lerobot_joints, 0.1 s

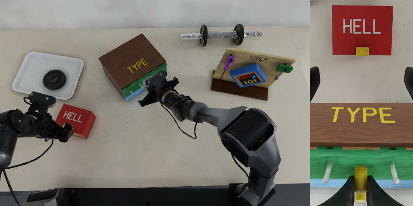R joints 39 114 -55 7 -20 -3, 399 -1 79, 67 46 -59, 56 -83 -1, 14. L joints 8 66 -40 -9 55 30, 219 303 156, 25 -8 -97, -30 -95 0, 103. Camera -1 -4 865, 38 -2 -92, -3 -100 1
{"right_j1.pos": 39.3, "right_j2.pos": 113.8, "right_j3.pos": -55.1, "right_j4.pos": 7.4, "right_j5.pos": -20.4, "right_j6.pos": -3.2, "right_grip.pos": 13, "left_j1.pos": 8.2, "left_j2.pos": 65.6, "left_j3.pos": -40.5, "left_j4.pos": -9.3, "left_j5.pos": 55.2, "left_j6.pos": 30.1, "left_grip.pos": 99}

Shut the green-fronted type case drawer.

{"right_j1.pos": 39.2, "right_j2.pos": 114.0, "right_j3.pos": -56.1, "right_j4.pos": 7.7, "right_j5.pos": -19.5, "right_j6.pos": -3.4, "right_grip.pos": 0, "left_j1.pos": 8.2, "left_j2.pos": 65.6, "left_j3.pos": -40.5, "left_j4.pos": -9.3, "left_j5.pos": 55.2, "left_j6.pos": 30.1, "left_grip.pos": 100}
